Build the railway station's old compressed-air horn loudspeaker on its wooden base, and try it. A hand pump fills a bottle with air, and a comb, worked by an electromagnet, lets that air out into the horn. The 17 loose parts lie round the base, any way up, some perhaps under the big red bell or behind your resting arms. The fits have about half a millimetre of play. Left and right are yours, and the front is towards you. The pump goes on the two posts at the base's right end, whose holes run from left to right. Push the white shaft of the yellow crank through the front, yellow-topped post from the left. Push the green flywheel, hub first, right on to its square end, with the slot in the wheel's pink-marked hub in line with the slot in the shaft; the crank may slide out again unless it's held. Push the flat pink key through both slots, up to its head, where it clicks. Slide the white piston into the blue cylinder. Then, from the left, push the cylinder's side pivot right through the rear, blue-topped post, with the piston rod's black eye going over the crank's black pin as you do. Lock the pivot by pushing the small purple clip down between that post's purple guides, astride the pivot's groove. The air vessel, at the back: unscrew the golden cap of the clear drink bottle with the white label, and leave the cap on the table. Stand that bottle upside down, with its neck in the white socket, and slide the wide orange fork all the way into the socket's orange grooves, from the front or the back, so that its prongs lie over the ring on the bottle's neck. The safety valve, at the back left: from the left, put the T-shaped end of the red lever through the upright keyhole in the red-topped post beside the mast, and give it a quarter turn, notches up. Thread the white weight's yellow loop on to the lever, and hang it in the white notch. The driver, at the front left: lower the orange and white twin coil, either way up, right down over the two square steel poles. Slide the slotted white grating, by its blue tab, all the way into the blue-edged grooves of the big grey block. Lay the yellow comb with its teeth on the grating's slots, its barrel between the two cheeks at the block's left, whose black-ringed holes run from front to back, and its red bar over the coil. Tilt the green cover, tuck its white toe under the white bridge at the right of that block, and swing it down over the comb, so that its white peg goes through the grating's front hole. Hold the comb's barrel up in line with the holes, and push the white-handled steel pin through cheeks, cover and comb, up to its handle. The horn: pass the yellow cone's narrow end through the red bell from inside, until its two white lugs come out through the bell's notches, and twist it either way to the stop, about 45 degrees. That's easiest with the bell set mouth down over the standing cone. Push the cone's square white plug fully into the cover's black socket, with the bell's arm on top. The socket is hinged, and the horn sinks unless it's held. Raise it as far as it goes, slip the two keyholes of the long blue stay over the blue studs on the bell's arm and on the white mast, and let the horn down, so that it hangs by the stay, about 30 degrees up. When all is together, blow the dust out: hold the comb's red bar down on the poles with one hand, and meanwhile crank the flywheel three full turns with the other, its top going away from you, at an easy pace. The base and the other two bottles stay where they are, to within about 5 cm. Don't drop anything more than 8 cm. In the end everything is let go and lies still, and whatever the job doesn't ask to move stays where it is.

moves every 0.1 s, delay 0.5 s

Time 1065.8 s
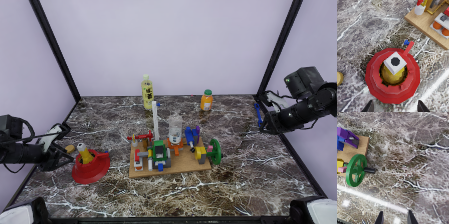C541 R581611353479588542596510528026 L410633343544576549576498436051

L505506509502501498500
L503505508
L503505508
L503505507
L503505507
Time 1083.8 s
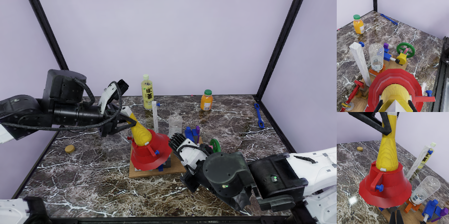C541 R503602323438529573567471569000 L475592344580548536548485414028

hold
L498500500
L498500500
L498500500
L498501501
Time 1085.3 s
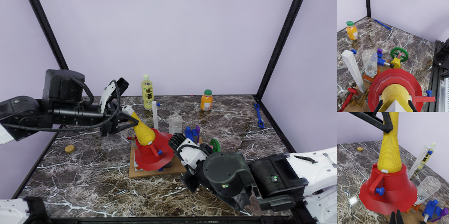C541 R503601323438529573567472569000 L477589343584544533543483412028

R491501512501501503500
R491499511501500503500
R492497510501499503500
R492497510
R492498510
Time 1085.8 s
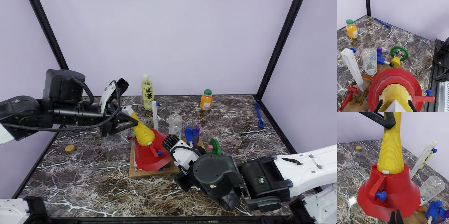C541 R500605325439529574568472567000 L476590343583545532544483412028

R491497509
R492496510
R493497509
R494496508
R495496506
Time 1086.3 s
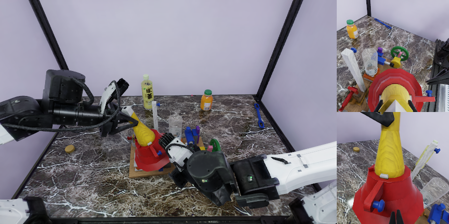C541 R497607328440529574569472567000 L476590343583545533544483412028

R496496505
R497496504
R498496504
R498496504
R498496504
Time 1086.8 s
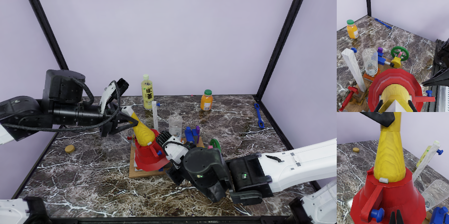C541 R496608330439529574569473567000 L476590343583545533544483412028

R498497504
R498498502
hold
hold
L500499500499498500490
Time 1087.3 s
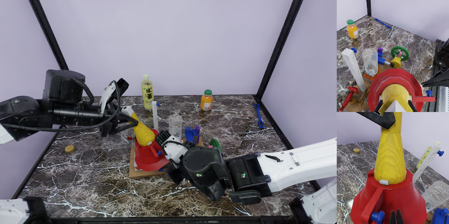C541 R495607331439528574569473567000 L476590343583545533544483412028

L500499500499496500490
L500499501497492499490
L500499500495488499490
L499498501493484499490
L497498502492481499490
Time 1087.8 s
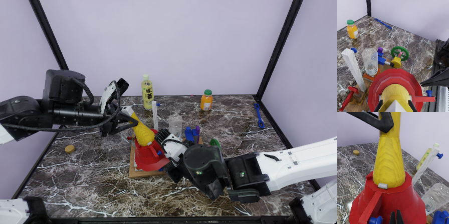C541 R494607331439527574569473567000 L476590343583545533544483412028

L496498504491479499490
L495498506490477498490
L495498507490476498490
L496499507490476498490
L496501508490476499490
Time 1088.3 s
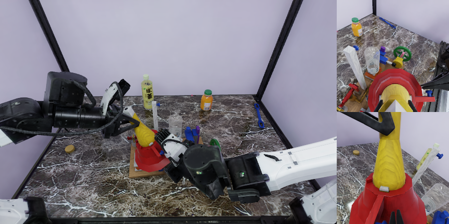C541 R494607331438527574569473567000 L477590342580546539551482416028

L496503509490475500490
L495504509490475500490
L494504508491475500490
L493504507491475500490
L493504507491475500490
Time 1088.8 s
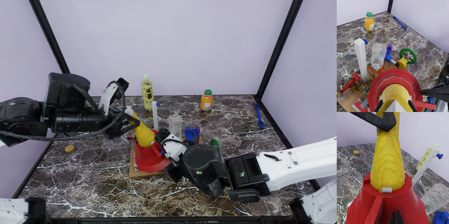C541 R494606331438527574569473567000 L477589341571550550567475430028

L493505507491475500490
L492505507491474500490
L491506507492475501490
L490506506492476501490
L489507506494479502490
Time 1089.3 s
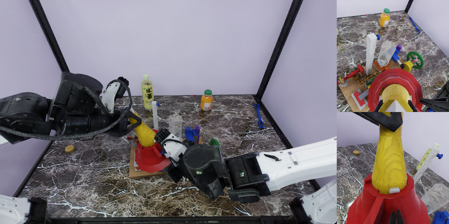C541 R494606331438527574569473567000 L477588342558555560581469449028

L489507505495482502490
L490506505498486502490
L492504506499489501490
L493503506501492501490
L494502506501493501490
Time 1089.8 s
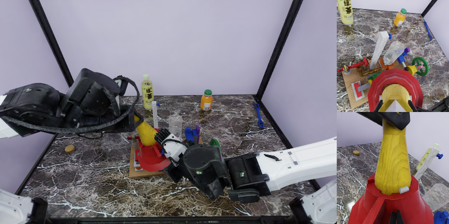C541 R494606331439527574569473567000 L478588342545561565589465472028

L495501506502494501490
L495501506502495501490
L497500504501496501490
L498500503
hold
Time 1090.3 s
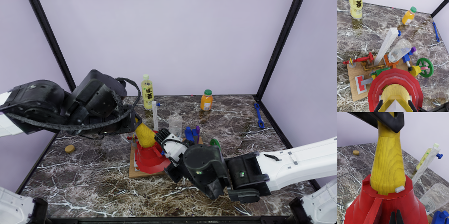C541 R494606331439527574569473567000 L476589342539564566591464481028

hold
hold
hold
R501500500
R502499501
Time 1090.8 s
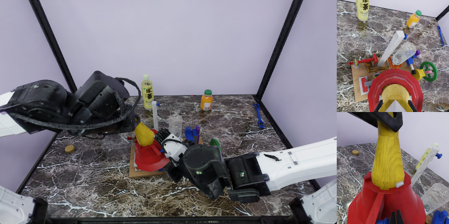C541 R495607331439527574569473567000 L475590343534564569593466485028

R506497499
R509496496
R515494490
R519492486
R519492486
R520495488
R519500492500503499500
R519503494500503499500
R518502495501504499500
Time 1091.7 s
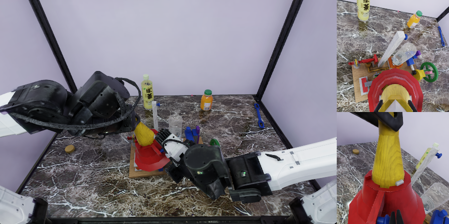C541 R495606330438528574568473568000 L475590344534564569593466486028

R518500496501504499500
R517499496501504500500
R517500496501504500500
R516500498501504500500
R514502500501504500500
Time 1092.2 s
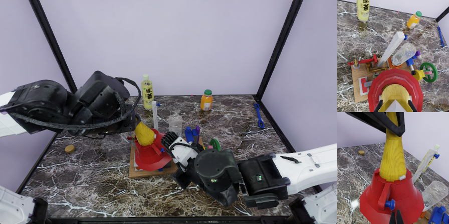C541 R499603325436527572567474570000 L475590344534564569593465486028

R512503502501504499500
R511503503501504499500
R510502503501503500500
R510502503501503500500
R509501502
